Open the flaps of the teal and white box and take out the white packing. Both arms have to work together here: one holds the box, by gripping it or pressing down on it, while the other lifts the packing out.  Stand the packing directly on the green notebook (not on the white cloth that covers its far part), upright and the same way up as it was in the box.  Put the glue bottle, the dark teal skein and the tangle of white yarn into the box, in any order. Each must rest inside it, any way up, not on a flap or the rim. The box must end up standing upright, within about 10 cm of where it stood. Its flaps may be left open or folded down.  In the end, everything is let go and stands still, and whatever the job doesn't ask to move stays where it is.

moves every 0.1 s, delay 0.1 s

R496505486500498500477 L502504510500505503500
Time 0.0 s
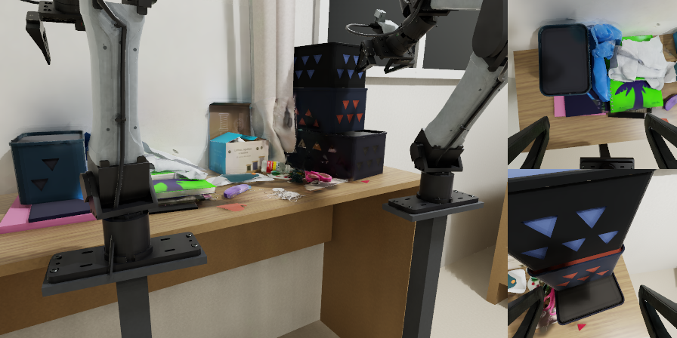C513 R582484493469555577593499538098 L416485423483589543591497542098

R492511473500495500477 L505509520500509505500
R490514463501493500489 L507512528500514508500
R481511463502491501480 L508513530500515509500
R473511466502489501480 L507514530499516509500
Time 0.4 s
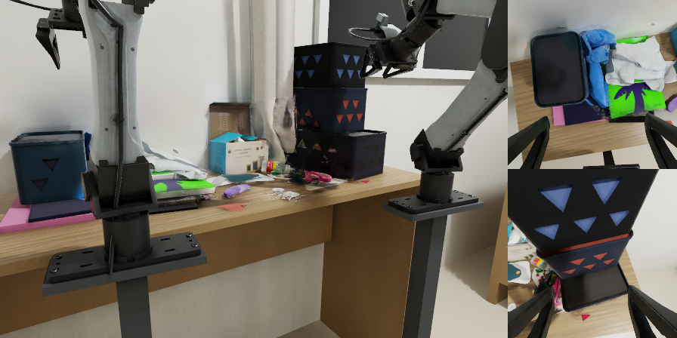C513 R579488483465555576590499543066 L418488430483587546595502532098

R471512469501490501490 L507514530499516509500
R472514473499493501481 L508515529499516510494
R473512477500496501482 L510514529499516510494
R474511480500498501491 L511514528499516510500
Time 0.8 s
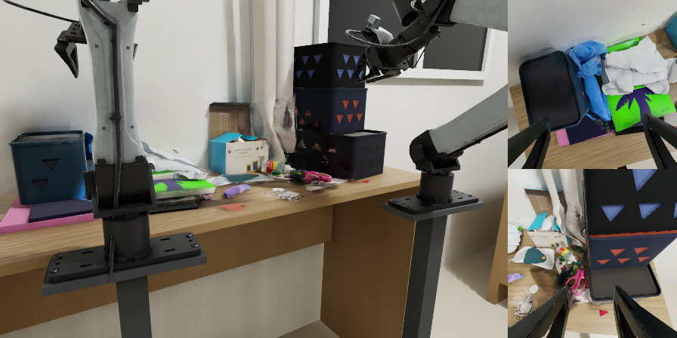C513 R566493472450554567580499560039 L421493440483585549598511516093

R477514484501500502480 L514515529500516510500
R479517487501501502480 L516516528500516510500
R480521488501500502490 L518516527500516510500
R485526492501501502490 L519515526500516510500
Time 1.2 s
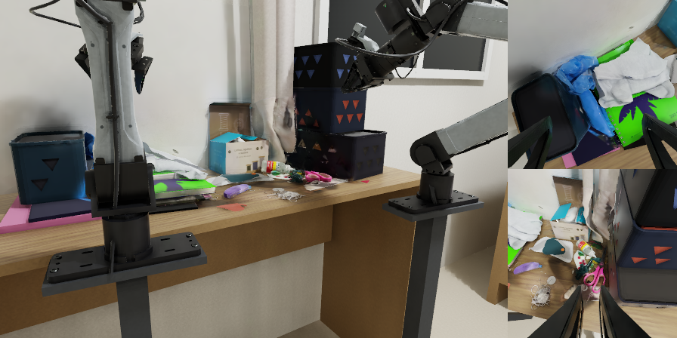C513 R555499464443555562573499568019 L426498449483583553598520500093

R490532496501502502491 L520516526500516511500
R493536497501502502500 L521516526500515511500
R494538498501501502491 L522516524500515511494
R496539499501500502490 L523517523500515510494
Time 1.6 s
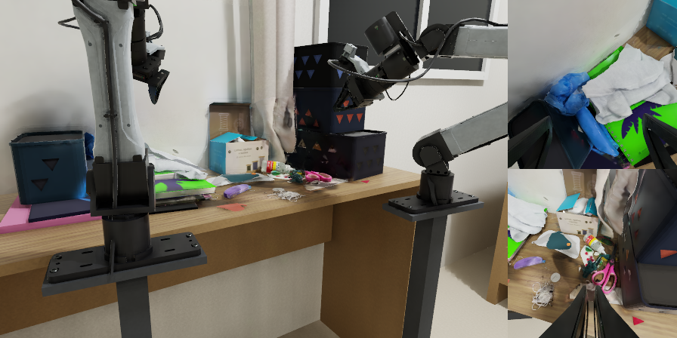C513 R551512462442554561572499570001 L433503458484581557594529485090

R496540499501499501500 L524516522501515510500
R498526499 L517511514500511508500
R499511498 L521513514501512508500
R498498499 L526514517503514510500
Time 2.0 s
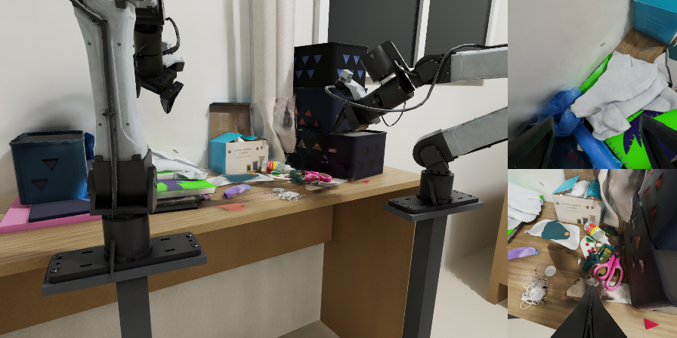C513 R551523462442554560571499570000 L440507463486578560589537473088

R498496500 L530516517502514510500
R498496500 L532518515501515510495
R498496500 L532518516502515511495
R499498500 L530516514502515510500
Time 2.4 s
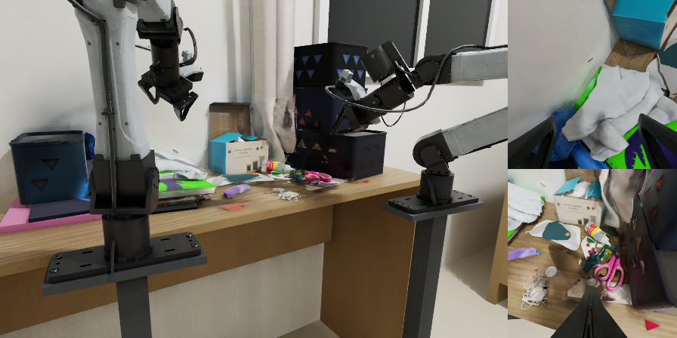C513 R550522462441553560571499571000 L451512469489574566580546462083

L533518511501515511500
L535518510502515511500
L535516509503514511500
L535518506503514511500
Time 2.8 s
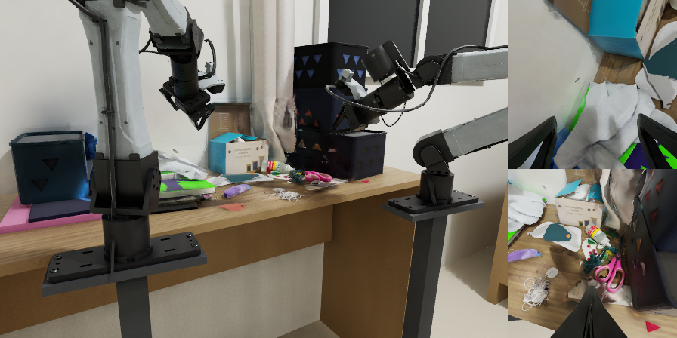C513 R550522462440553561571499570000 L462517473493571570568554451083

L537517505504515511495
L536517503503514511495
L537518504503514511494
L536517505503514511500
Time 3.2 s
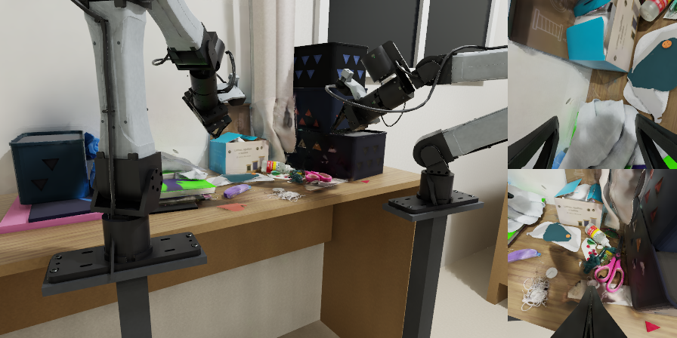C513 R550522462441553561571499570000 L475522474498567574555563445077

L529515505502511509500
L522514508502509508481
L517512512502506507481
L516512513501505506491
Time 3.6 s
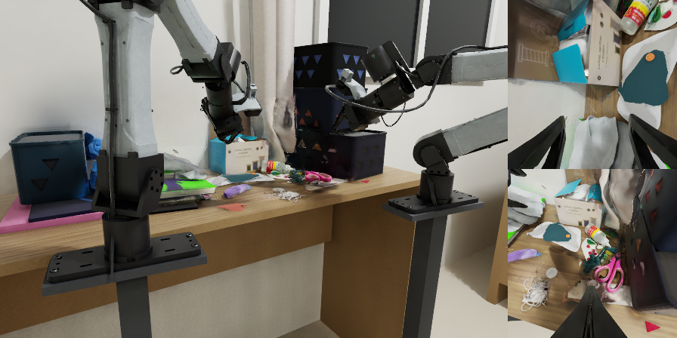C513 R550522462441553561571499570000 L483527476500566575544568441057

L515508513502504505500
L514499514504503503500
L513493515505503502500
L513491515505503502500
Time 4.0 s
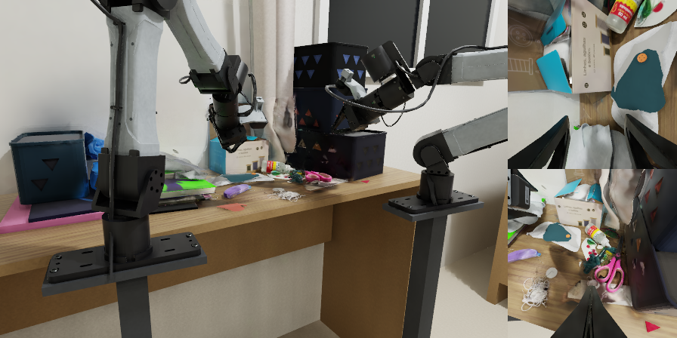C513 R550522462441553561571499570000 L485533477499568574539568438057

L513489516505503501500
L513489516505503501500
L513489516505503501500
L512489514505502500500
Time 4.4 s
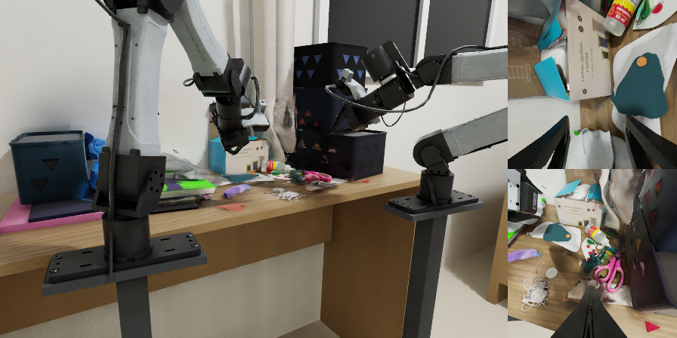C513 R550522462441553561571499570000 L487534479499567574536569437057

L511488512505502500500
L509486511505501499500
L509486511505501499500
L508486511505501499500
L508486511505501499500
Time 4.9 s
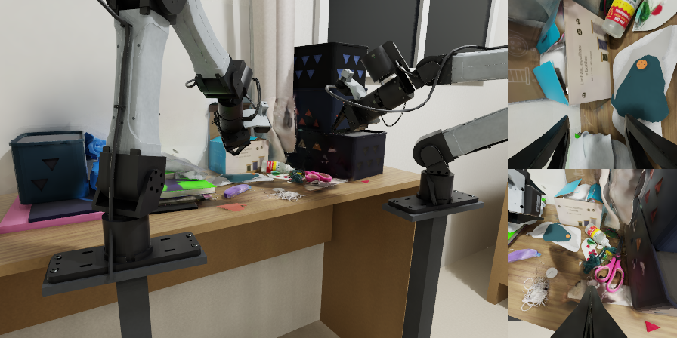C513 R550522462441553561571499570000 L488534480500567575536570438057

L507489508504501500500
L504494504
L502499502
L500500501
